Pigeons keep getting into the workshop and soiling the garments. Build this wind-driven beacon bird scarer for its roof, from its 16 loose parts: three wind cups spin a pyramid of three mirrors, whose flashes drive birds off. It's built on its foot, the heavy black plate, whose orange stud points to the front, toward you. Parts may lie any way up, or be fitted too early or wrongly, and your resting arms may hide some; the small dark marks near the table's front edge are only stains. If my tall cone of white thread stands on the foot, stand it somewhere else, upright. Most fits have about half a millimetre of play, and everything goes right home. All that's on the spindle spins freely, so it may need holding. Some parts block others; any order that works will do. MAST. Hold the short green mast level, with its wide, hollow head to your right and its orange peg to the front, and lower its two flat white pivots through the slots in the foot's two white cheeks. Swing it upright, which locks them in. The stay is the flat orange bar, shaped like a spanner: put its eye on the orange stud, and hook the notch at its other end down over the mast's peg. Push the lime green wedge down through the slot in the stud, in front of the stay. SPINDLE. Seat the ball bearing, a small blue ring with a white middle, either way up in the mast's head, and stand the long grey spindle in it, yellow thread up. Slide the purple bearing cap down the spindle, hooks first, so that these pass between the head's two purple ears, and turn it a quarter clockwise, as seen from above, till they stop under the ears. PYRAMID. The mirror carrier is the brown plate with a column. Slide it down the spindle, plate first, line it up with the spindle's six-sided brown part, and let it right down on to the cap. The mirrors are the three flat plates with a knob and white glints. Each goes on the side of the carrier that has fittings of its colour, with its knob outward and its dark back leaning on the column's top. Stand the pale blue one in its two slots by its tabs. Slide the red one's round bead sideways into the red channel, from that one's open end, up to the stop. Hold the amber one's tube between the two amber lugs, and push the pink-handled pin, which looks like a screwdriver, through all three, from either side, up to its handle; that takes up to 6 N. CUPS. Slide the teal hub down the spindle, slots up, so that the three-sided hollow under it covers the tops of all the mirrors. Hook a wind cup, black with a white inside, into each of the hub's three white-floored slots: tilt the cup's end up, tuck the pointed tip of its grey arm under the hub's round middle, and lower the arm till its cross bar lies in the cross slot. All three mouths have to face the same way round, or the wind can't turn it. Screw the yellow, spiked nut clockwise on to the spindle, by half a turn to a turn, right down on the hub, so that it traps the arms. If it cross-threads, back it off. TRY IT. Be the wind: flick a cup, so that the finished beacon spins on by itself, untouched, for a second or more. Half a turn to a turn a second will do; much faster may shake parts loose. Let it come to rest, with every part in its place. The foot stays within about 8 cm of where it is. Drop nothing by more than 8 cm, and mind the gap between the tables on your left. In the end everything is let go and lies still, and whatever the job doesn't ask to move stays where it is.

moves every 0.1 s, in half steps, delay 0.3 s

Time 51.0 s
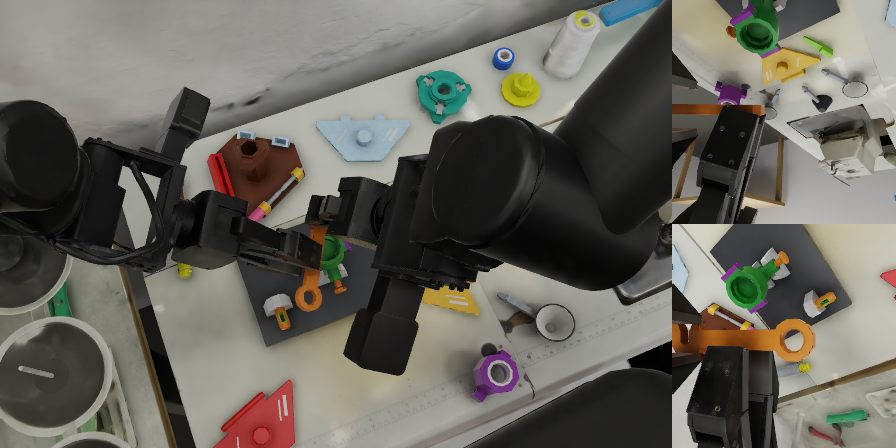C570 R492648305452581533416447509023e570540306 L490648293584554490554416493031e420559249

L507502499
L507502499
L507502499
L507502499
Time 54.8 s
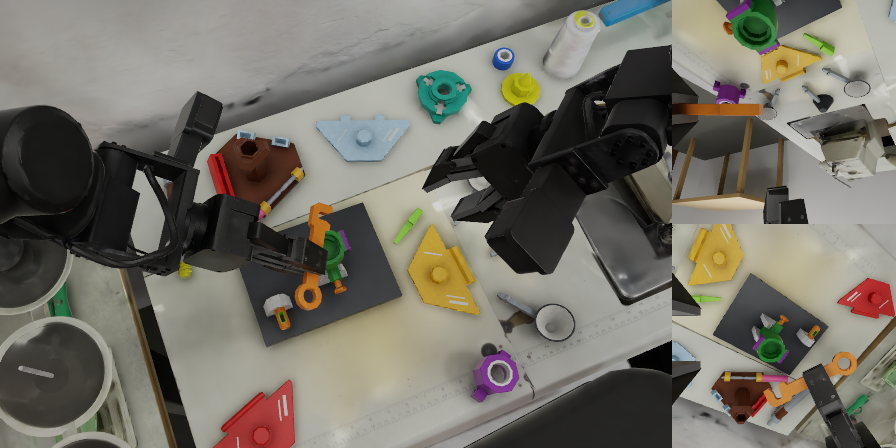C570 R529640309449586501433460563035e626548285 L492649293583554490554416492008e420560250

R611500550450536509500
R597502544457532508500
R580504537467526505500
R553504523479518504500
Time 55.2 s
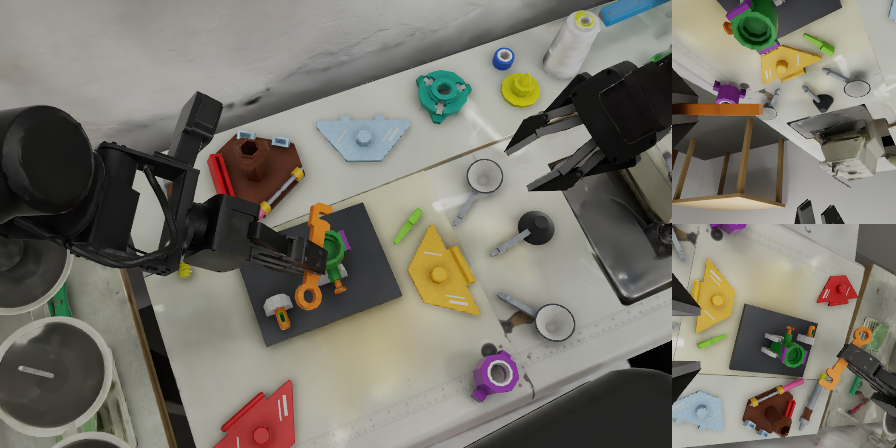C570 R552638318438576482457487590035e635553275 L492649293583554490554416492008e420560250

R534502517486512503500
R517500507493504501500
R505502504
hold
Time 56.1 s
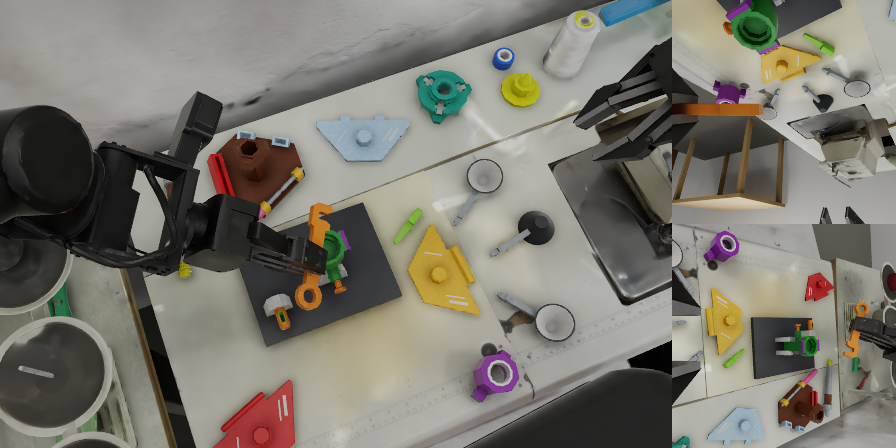C570 R562639322434571478468500595035e636554274 L493651294582557492556418487008e420560250

L537550485552530516492
L510558476552530516492
L480566470549528517492
L464572463547528516492
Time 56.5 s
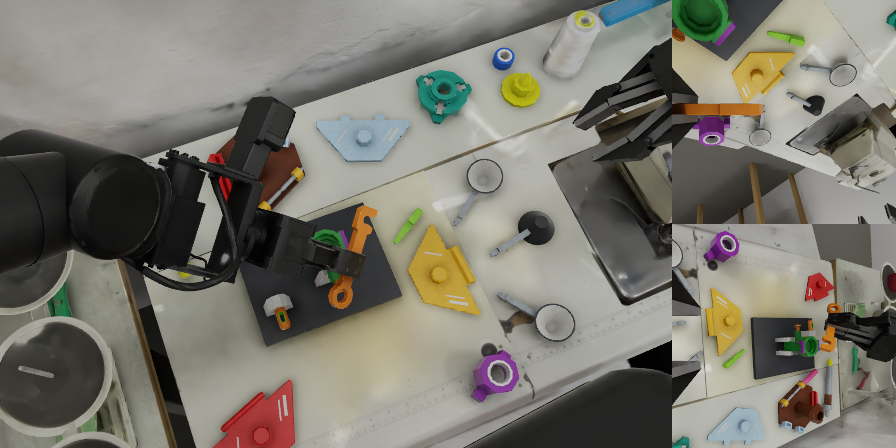C570 R562639322434571478468500595035e636554274 L503661294572570501558441443008e420563250

L456576461549528517492
L457576459549528517492
L463564464540524513492
L468556469532518512492
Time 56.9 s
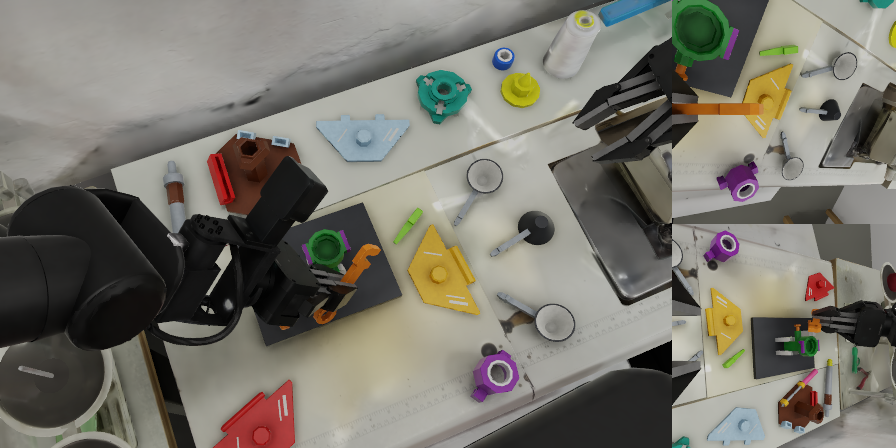C570 R562639322434571478468500595035e636554274 L496675288563576515547478415008e415569247

L478540480522512510492
L486528481513508506492
L494512493506504501492
L495506496
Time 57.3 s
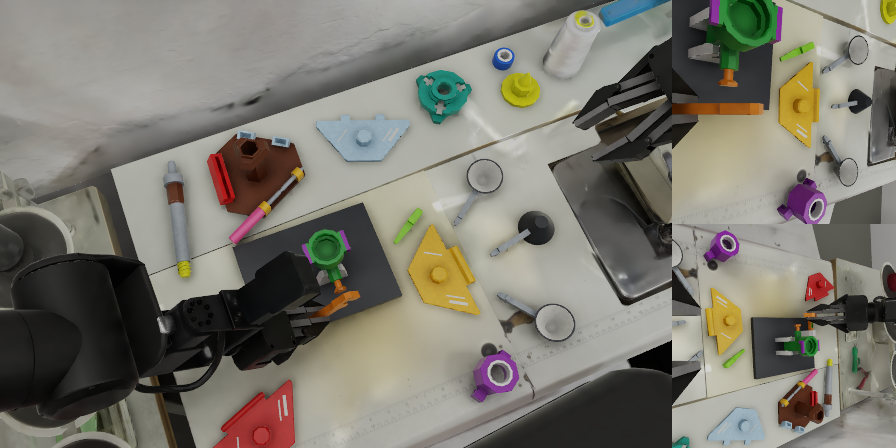C570 R562639322434571478468500595035e636554274 L490685283560577524536501407008e412574244

hold
hold
hold
L497502501
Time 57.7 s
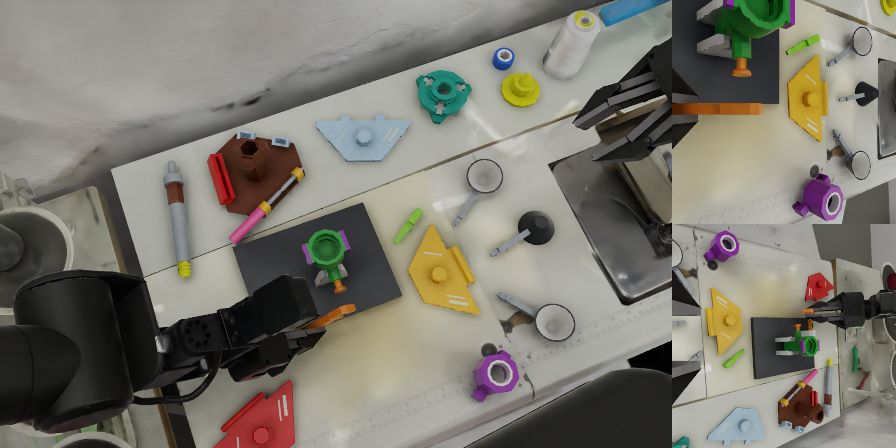C570 R562639322434571478468500595035e636554274 L490686283560576525535502407008e411576244

L497502503
L497502503
L498502506
L498502506
L499500506
L499498506
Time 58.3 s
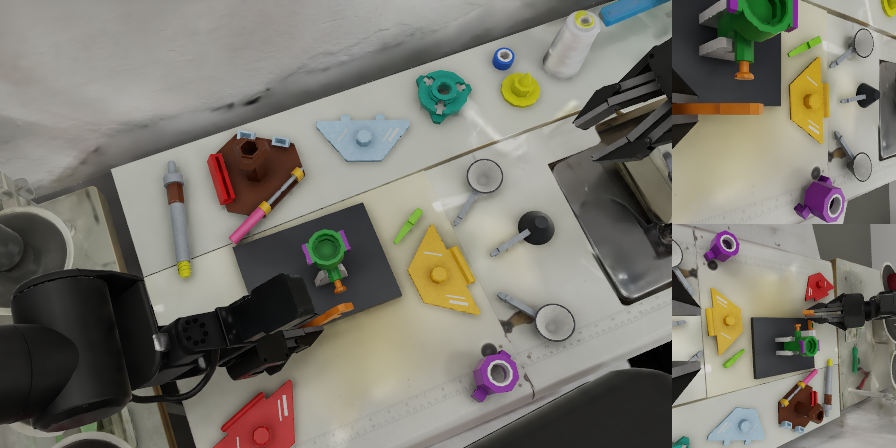C570 R562639322434571478468500595035e636554274 L489686283560576525536502407008e411576244

L499500506
L498500506
L500500504
L500498504
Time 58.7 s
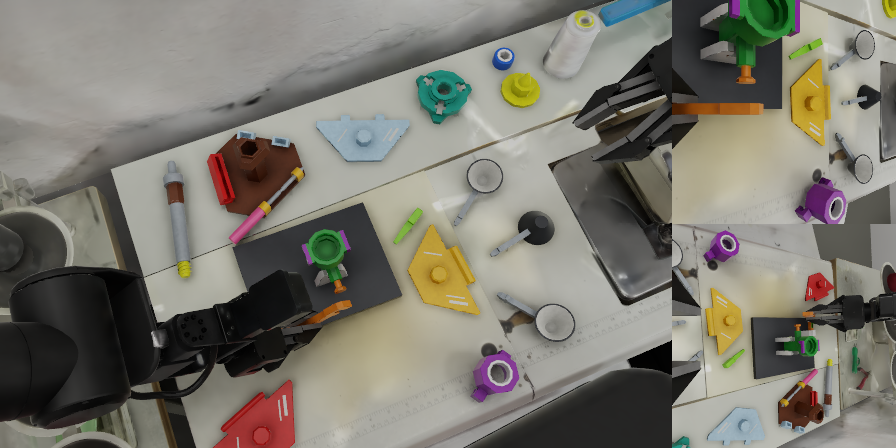C570 R562639322434571478468500595035e636554274 L488686284560576525535502407008e411576244

L499498506
L499498508
L499498508
L499500506
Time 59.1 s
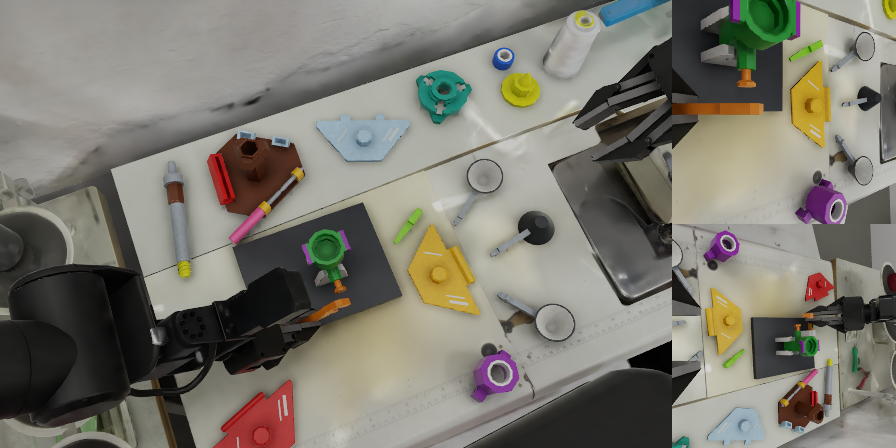C570 R562639322434571478468500595035e636554274 L488686285560576524535502406008e411576244

L499500506
L498500506
L498500506
L497500507
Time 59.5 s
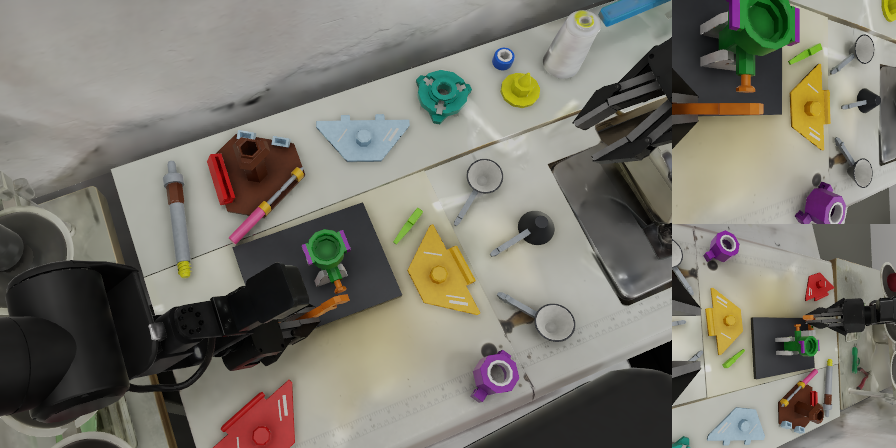C570 R562639322434571478468500595035e636554274 L488686286560576525535502406008e411576244

L497500507
L497500507
L497500507
L497500507
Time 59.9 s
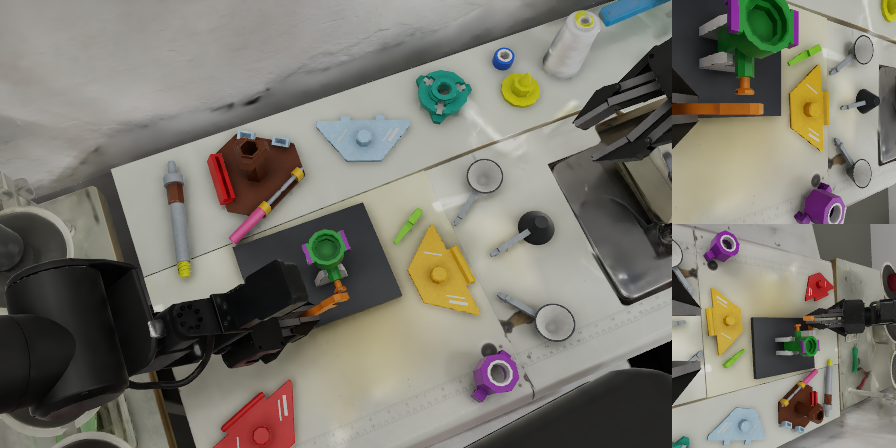C570 R562639322434571478468500595035e636554274 L488686287560576525535502406008e411576244

L497500507
L497500507
L496500509
L496500509
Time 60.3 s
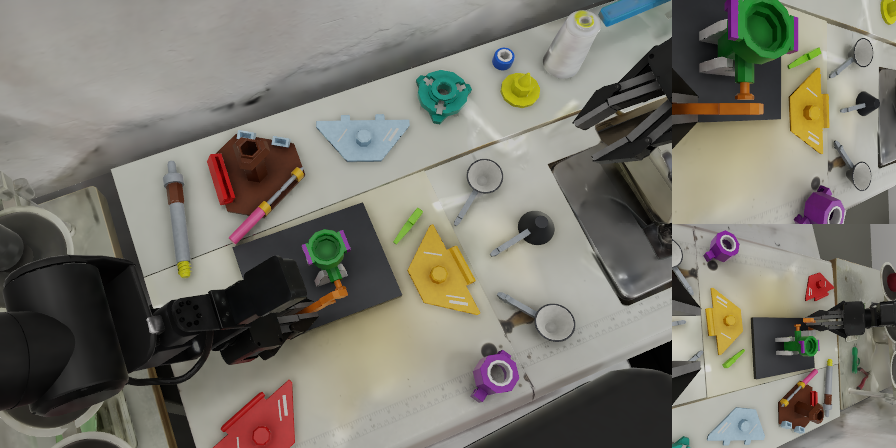C570 R562639322434571478468500595035e636554274 L487686288560576524535502406008e411577244

L497500507
L497500507
L497500507
L496500509
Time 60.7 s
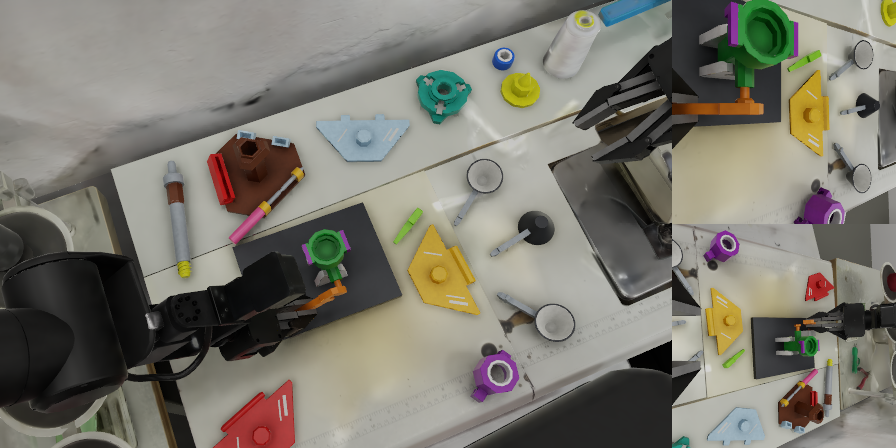C570 R562639322434571478468500595035e636554274 L487686289560576524535502406008e411577244

L496500509
L497500507
L497500507
L497500507
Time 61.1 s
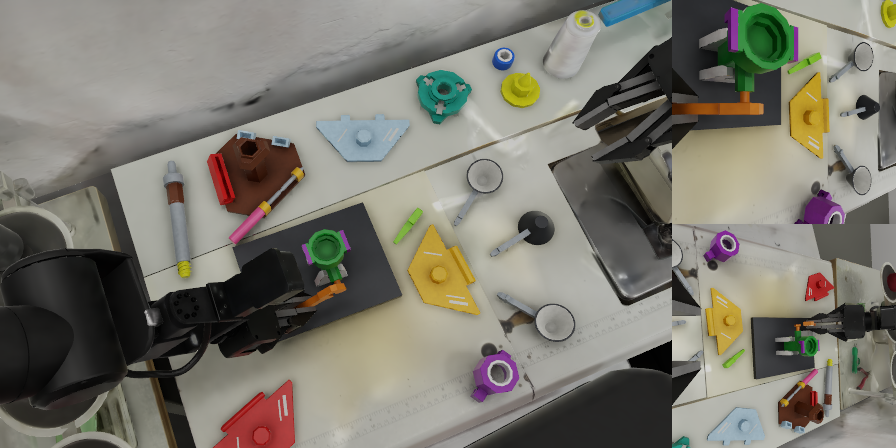C570 R562639322434571478468500595035e636554274 L487686290560576524535502406008e411577244

L497500507
L497500507
L496500509
L497500507
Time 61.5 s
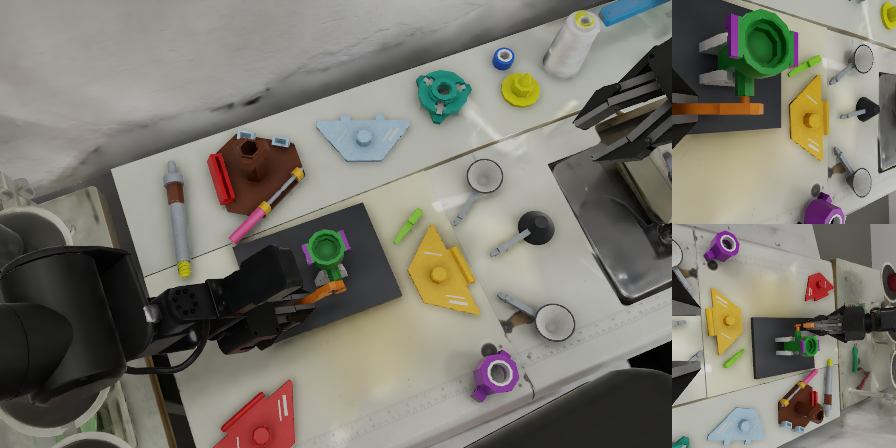C570 R562639322434571478468500595035e636554274 L486686290560576524535502406008e411577244

L498500506
L498500504
L498500504
hold
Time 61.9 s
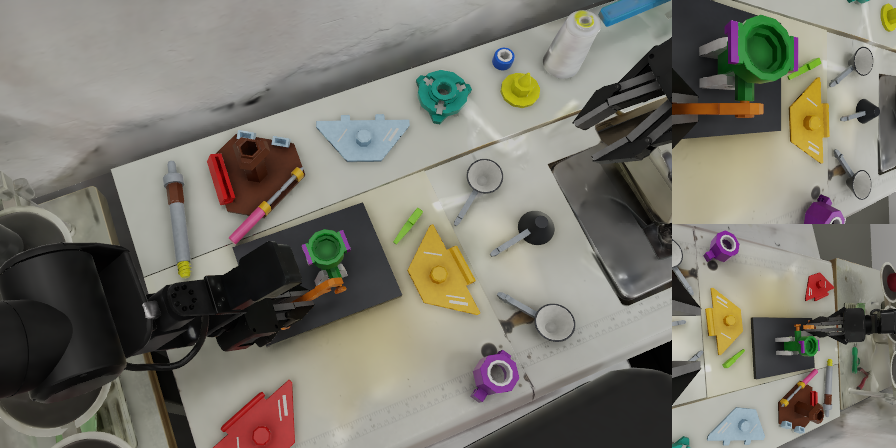C570 R562639322434571478468500595035e636554274 L486686291560576525535502406008e411577244

hold
L499502502499500508492
L502504501496498514492
L502504501495500515492
L502504501494500515492
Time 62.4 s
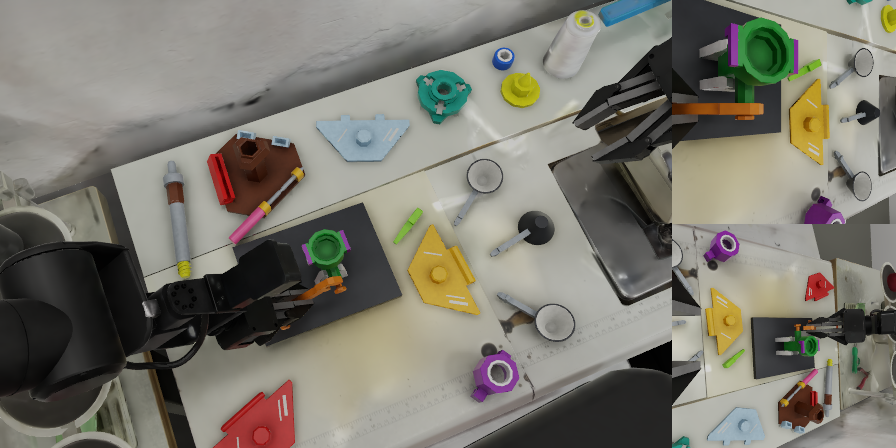C570 R562639322434571478468500595035e636554274 L486686292557578524536503407008e413576246

L502504501494500515492
L502504501495500515492
L502504501495500515492
L502504501496500514492
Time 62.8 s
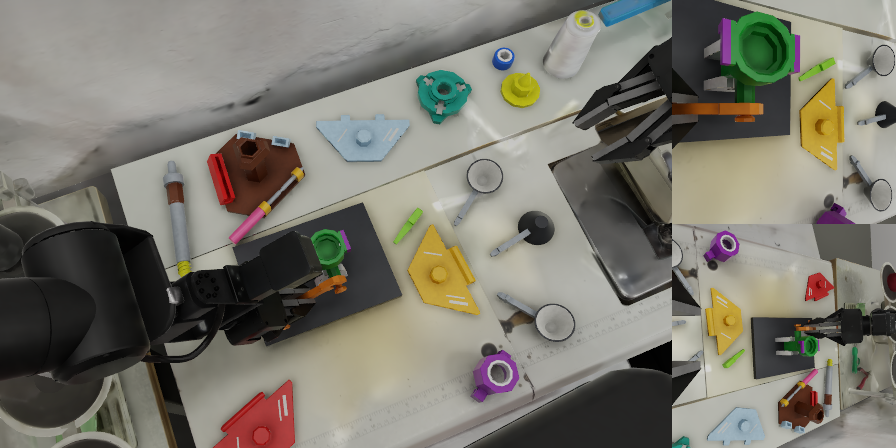C570 R562639322434571478468500595035e636554274 L486687292550584521536502407008e416573249

L500504500496502514492
L500504500494500513492
L500504500494500515492
L500506500495500515492
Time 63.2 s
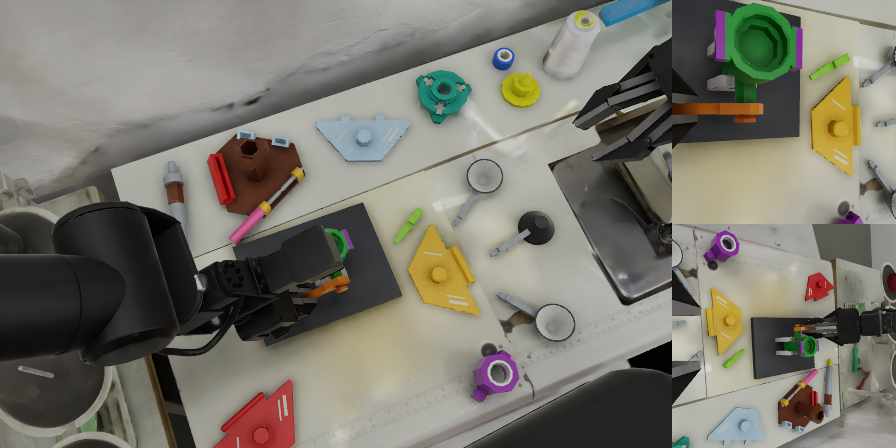C570 R562639322434571478468500595035e636554274 L487688292541589518536503407008e421570253

L500504500499500508492e508504508
Le496508498
hold
hold
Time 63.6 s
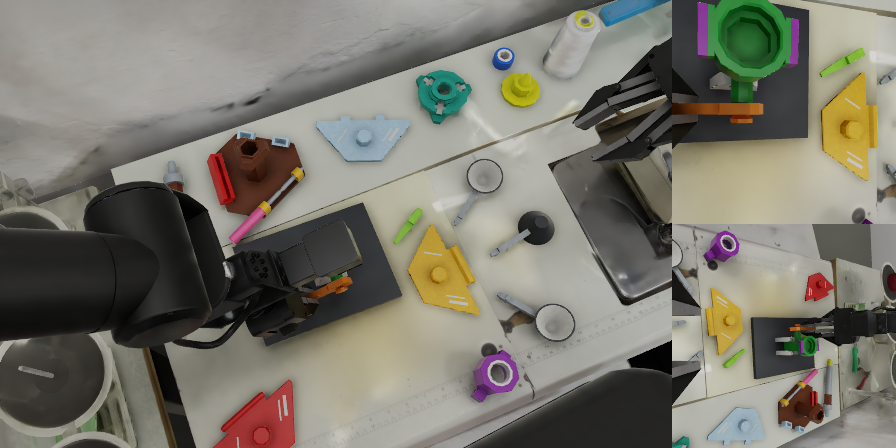C570 R562639322434571478468500595035e636554274 L487689292533593515536503407008e425569256

hold
R483522504498494504500 L500502500499500502514
R466546507498488506500 L500502500499500502514
R452568510497482507500 L501500498500502500512
R444574513496478509500 Le490510493
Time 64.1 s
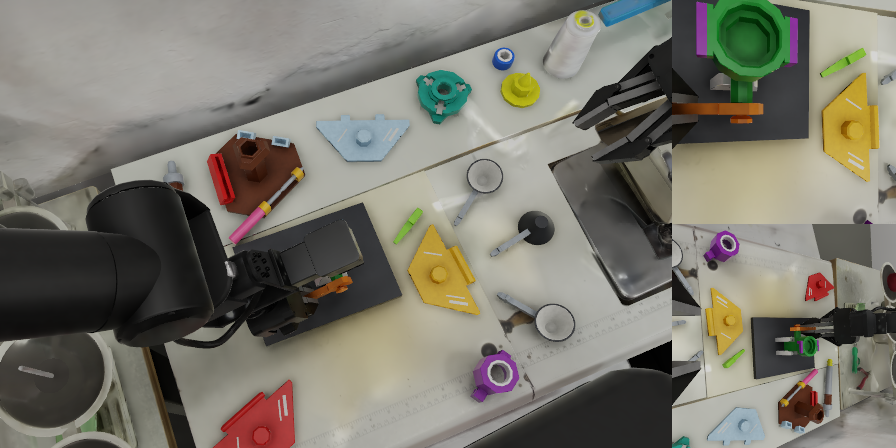C570 R560642323434571475465500594035e637565276 L487689292532593515536503407013e425569256

R436574516496480514495 L494480493e479496482
R430570520498482514495 L491462492
R430568520498482514494 L480442496
R433570519497480512500 L475432493
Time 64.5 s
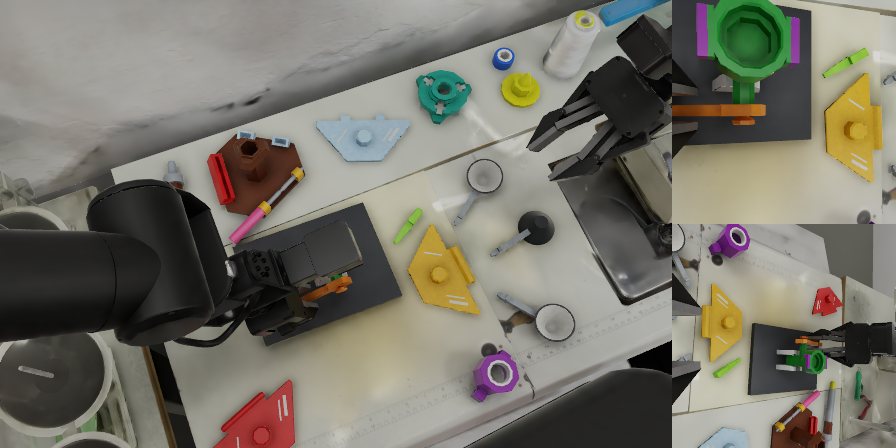C570 R550659324436567462450501587033e633596280 L486687291533593515536502407021e423567254

R437574519496478509500 L460418487503500493500
R436574518495478511500 L446410479506502487500
R445564516498482510500 L434408476506500487500
R455554513499486506500 L437408475506502487500e432476370
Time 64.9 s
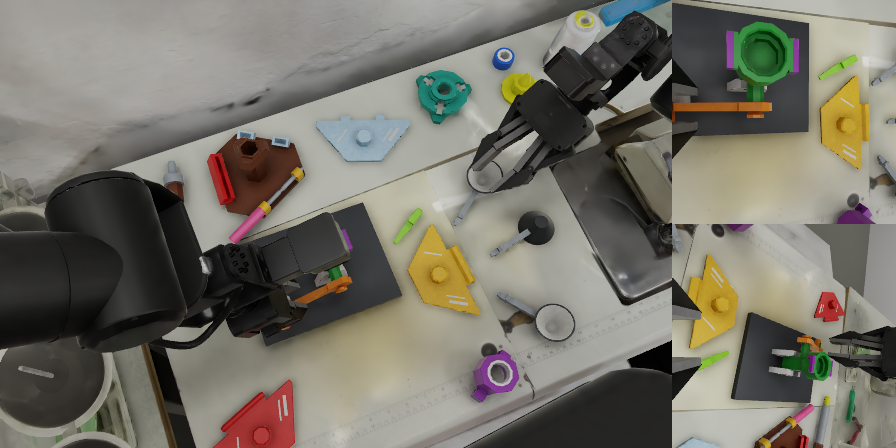C570 R539673326438562452438499579029e619620283 L482675289535592515535502406021e416561245

R470536513498490504495 L437406475506502485500e438492360
R479522508498494504495 L439406476507500483500
R492508508e485488520 L438406477508500486500
R498502504e502484516 L436406477508500486500
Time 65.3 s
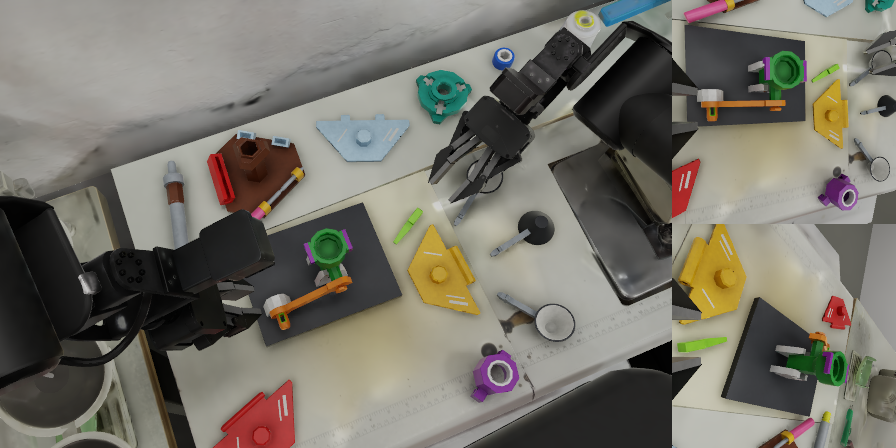C570 R530685328441558444430497571028e602629289 L469656283545588516533500406021e404555221

R505500504 L437404479508500486500
L437404479507500483500
R501498503 L437404479509500484500e493598395
R501496503 L434406480508498486500e500622415
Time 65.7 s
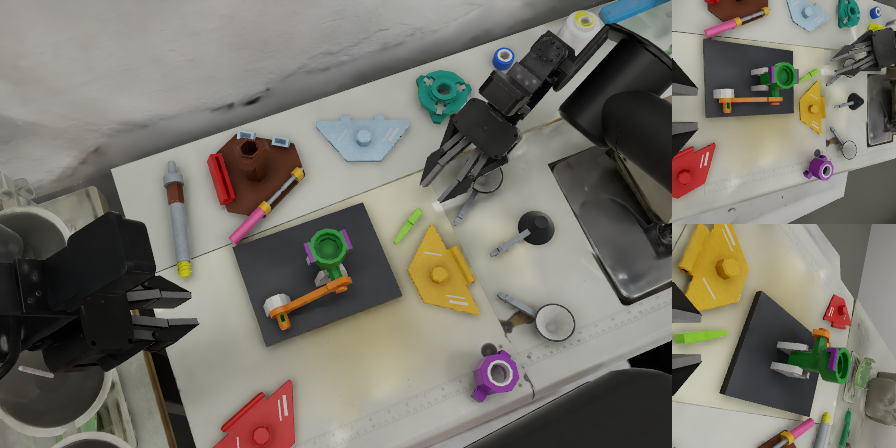C570 R529687328441557443429497570025e598628292 L455635276557580518532499405021e398563192

L447418486508498486500
Re504486511 L456428492509498489500
Re506486511 L473468497505500493500
R504502500 L488500503504498495500
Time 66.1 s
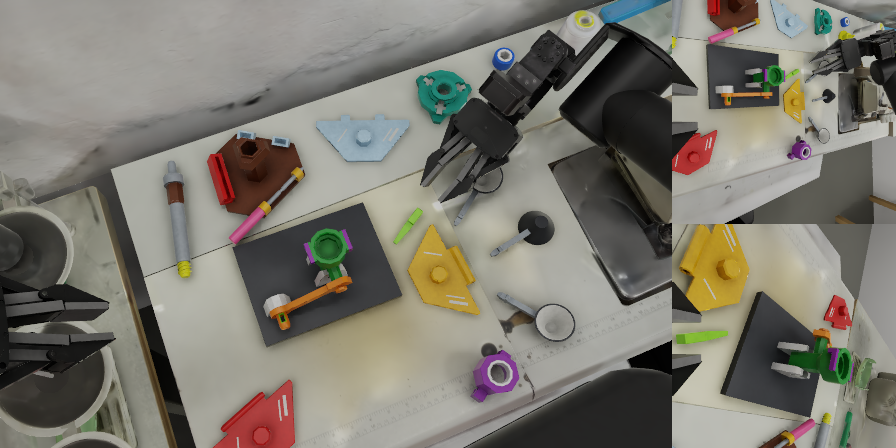C570 R529686329441557443429496571025e599627292 L444618271565573520531499405021e397578177

L496512500
L496506498
hold
hold
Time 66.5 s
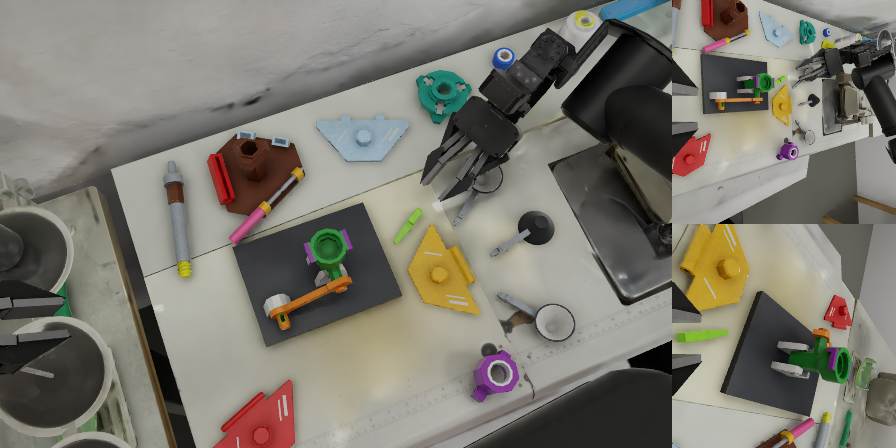C570 R529686329441558443429496570025e599626293 L442617271568570522531500405021e398585175

hold
hold
hold
hold
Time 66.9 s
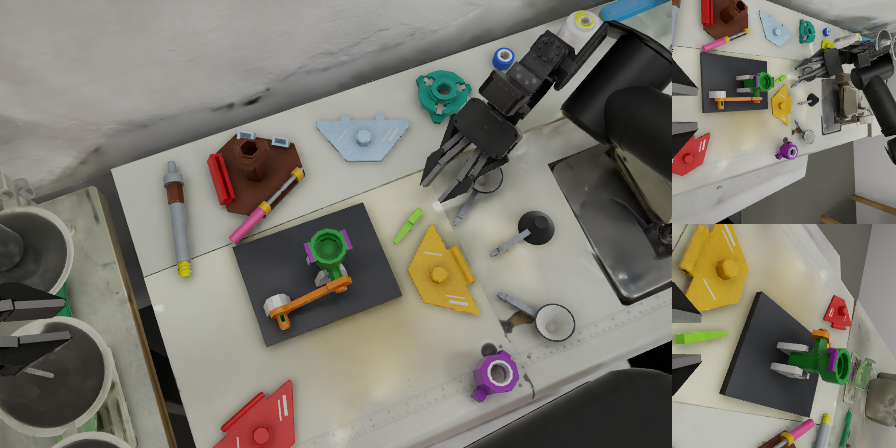C570 R529686329441557443429497570025e599626293 L442617271568570522531500405021e398586175

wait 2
R495508496
R492516492
R490520489
R491518490
R493518491
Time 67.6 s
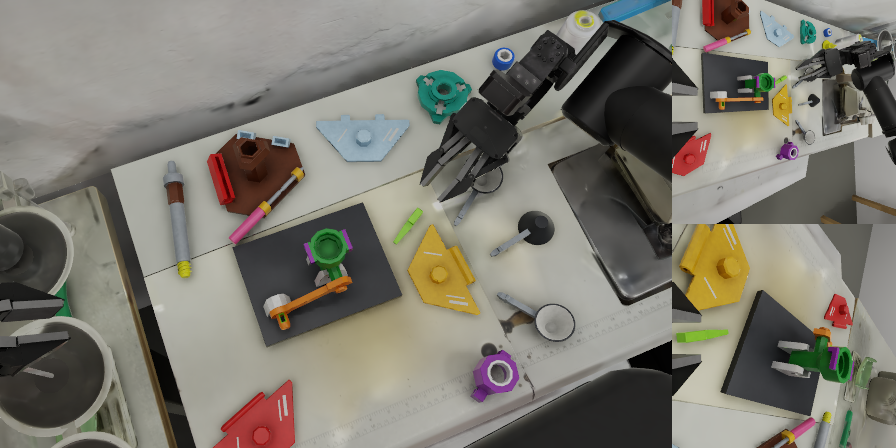C570 R528687329441558444429496571025e599627293 L442617271567571522531500405021e398586175

R493516491
R493512491
R495512491
R495512491e498496504
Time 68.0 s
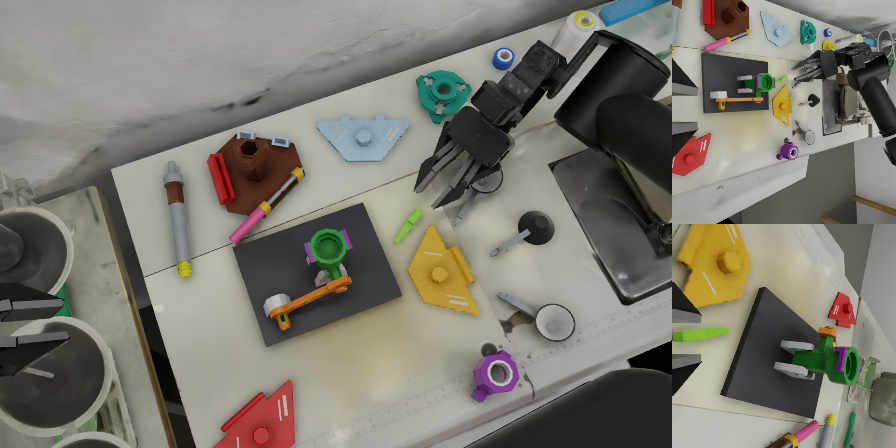C570 R527690327441558444429496571025e597628293 L442617271567571522531500405021e398586175

R495512491e500496504
R498510495
R498508495
R496506494
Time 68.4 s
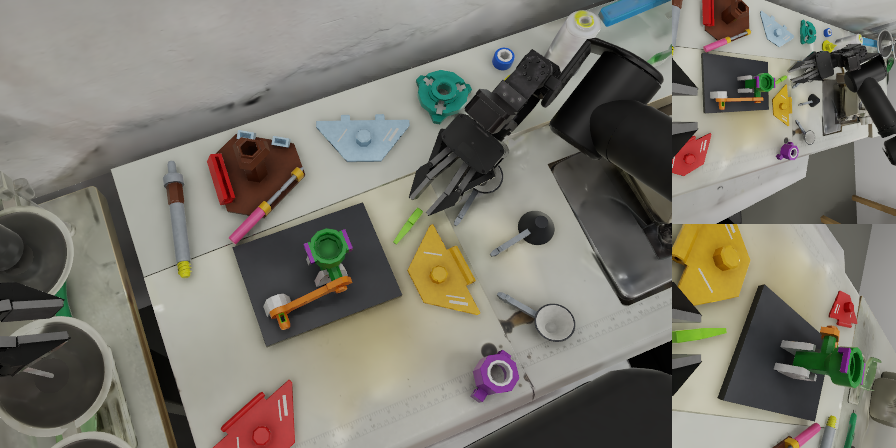C570 R526692326441557443429496570025e596628293 L442617271567571522531500405021e398586175

R496508494502498501500
R494508493
R496508494
R498508495
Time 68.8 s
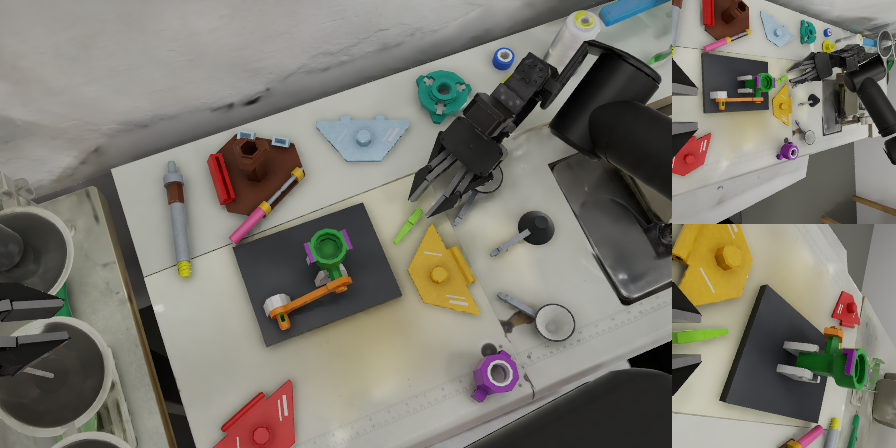C570 R525693326441558444429495570025e595628293 L442617271567571522531500405021e398586175

R498508495
R496506494
R496506494
R497506492
